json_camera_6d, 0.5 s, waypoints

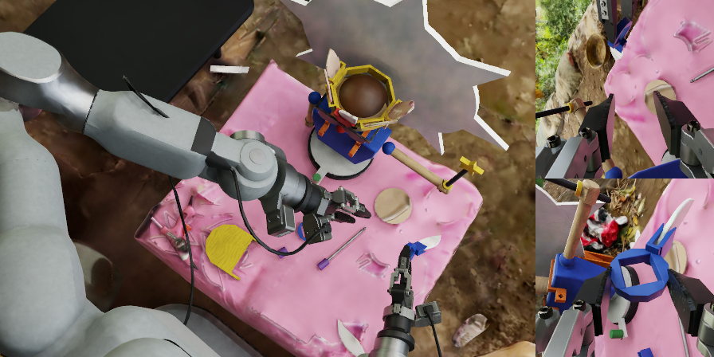R 280 156 1126, 26 -76 59, 25 65 72, 46. L 175 73 1068, 71 26 65, -70 31 64, 31. Camera 1275, 0 -26 -97
{"right": {"position": [0.280, 0.156, 1.126], "rotation": [0.932, 0.037, -0.360, 0.253, 0.646, 0.720], "gripper": 0.046}, "left": {"position": [0.175, 0.073, 1.068], "rotation": [0.032, 0.914, -0.405, -0.704, 0.308, 0.640], "gripper": 0.031}}

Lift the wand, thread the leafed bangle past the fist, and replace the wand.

{"right": {"position": [0.394, 0.138, 1.139], "rotation": [0.936, 0.349, -0.047, -0.270, 0.797, 0.540], "gripper": 0.000}, "left": {"position": [0.222, 0.051, 1.063], "rotation": [0.324, 0.611, -0.722, -0.429, 0.775, 0.464], "gripper": 0.030}}
